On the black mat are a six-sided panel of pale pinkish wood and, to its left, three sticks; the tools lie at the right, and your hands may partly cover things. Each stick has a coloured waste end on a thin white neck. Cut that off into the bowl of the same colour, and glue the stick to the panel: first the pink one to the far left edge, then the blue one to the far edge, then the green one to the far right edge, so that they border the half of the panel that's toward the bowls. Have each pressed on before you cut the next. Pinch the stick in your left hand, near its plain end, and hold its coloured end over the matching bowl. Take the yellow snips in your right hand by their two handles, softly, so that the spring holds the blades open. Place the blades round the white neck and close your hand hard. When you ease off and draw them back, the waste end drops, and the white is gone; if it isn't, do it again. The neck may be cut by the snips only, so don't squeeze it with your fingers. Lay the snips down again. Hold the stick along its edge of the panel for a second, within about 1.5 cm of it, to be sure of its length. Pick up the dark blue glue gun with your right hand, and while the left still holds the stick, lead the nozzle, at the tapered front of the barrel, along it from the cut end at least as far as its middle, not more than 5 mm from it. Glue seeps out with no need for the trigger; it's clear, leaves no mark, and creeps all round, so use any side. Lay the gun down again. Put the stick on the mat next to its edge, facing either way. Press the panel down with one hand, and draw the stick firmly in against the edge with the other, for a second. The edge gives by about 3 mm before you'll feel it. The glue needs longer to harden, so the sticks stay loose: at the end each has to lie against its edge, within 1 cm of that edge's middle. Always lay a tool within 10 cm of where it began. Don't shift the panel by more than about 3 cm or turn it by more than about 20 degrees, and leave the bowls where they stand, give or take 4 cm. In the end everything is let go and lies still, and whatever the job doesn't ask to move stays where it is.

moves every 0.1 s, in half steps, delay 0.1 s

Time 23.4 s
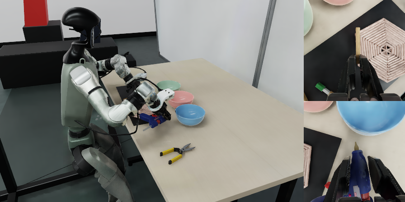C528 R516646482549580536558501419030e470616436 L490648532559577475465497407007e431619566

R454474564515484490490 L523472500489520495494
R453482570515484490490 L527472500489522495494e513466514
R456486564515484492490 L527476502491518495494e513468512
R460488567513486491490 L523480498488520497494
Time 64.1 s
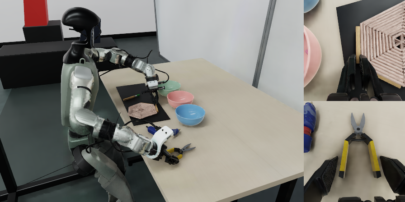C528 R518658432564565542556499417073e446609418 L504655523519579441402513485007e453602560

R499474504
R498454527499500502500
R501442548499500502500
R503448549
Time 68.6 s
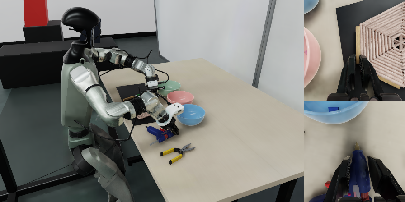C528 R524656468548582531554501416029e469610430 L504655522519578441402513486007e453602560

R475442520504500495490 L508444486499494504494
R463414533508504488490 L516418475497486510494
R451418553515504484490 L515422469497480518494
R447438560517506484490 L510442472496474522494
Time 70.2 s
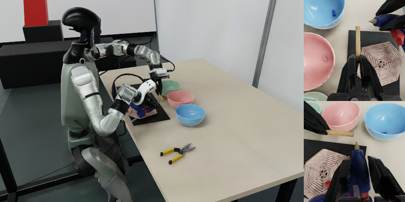C528 R504639495567559545548512413030e460626437 L508636514517581445407496464007e459590555

R499502510502502494490
R500502513504502495490
R501502517506502493490
R499502518506500495490
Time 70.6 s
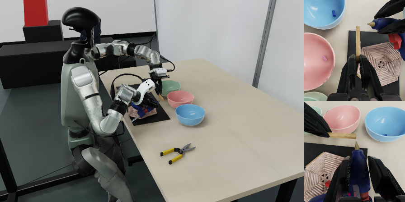C528 R505639497571555544546512412030e459628439 L508636514517581444407496464007e459590555

R499502512
R496502507
R496502505
R494502507
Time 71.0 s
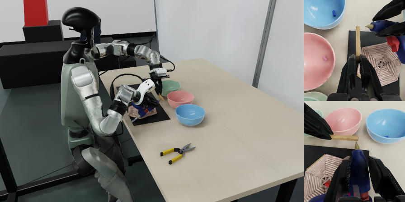C528 R505639498572553545546512412030e458629440 L508636514518581444407496464007e459590555

R494502507
R496502505
hold
hold
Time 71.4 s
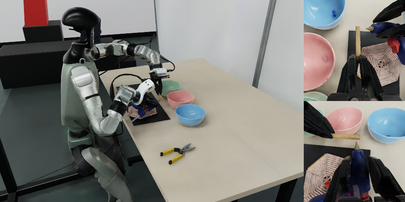C528 R504639499571554545546512412030e458629440 L508636514518581444407496464007e459590555

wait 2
R504500499
R508502500
R512506501
R515506500
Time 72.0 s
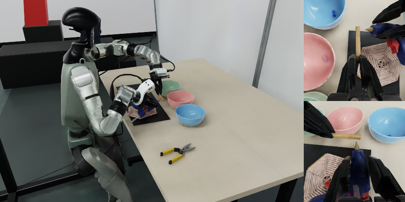C528 R505640499571554545546513412030e458629440 L508636514518581444407496464007e459590555

R512504501
R508502500
R506500502
hold
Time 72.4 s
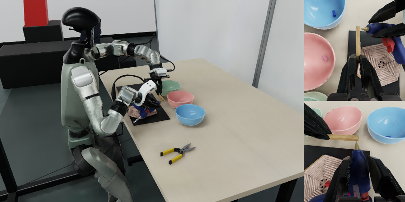C528 R506641499571554545546513412030e459629440 L508636514518581444407496464007e459590555

R501498504
R499498510
R497498512
R497498510
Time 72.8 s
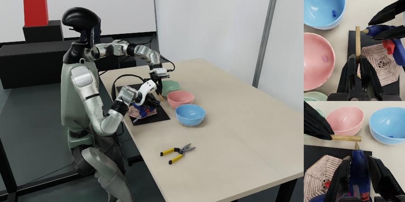C528 R506640501570553547547514413030e459630441 L508636514518581444407496464007e459590555

R500498508
R499498510
R497500510
R498500508
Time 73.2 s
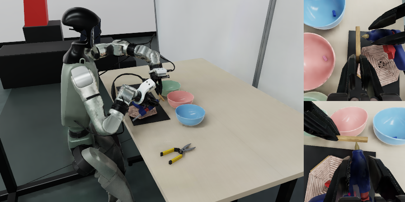C528 R505640503570553547547514413030e460630443 L508636514518581444407496464007e459590555

R498500508
R498500508
R498500508
R499500510
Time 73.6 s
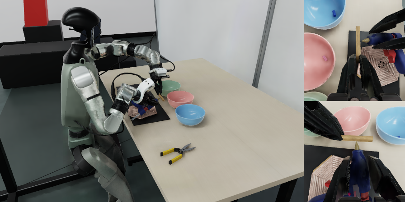C528 R504640505570553547547514413030e460631445 L508636514518581444407496464007e459590555

R499500510
R499500510
R498500508
R498500508
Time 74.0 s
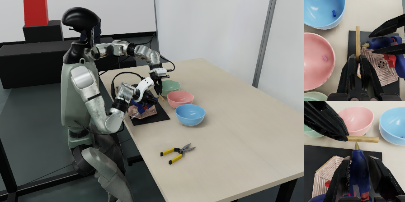C528 R504640507570553547547514413030e460632447 L508636514518581444407496464007e459590555

R499500504
hold
hold
hold
